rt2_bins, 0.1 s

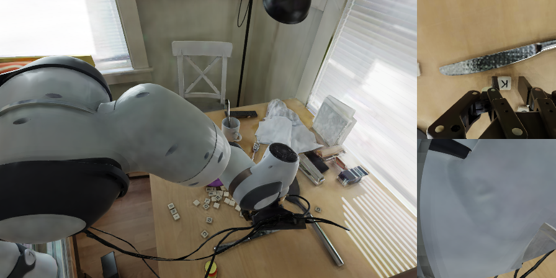R 643 -156 18, -1 -1 -100, -89 46 0, 33. Camera 325 -344 723, 37 61 -70, 86 -51 1

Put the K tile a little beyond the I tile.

0 128 128 128 128 128 128 161
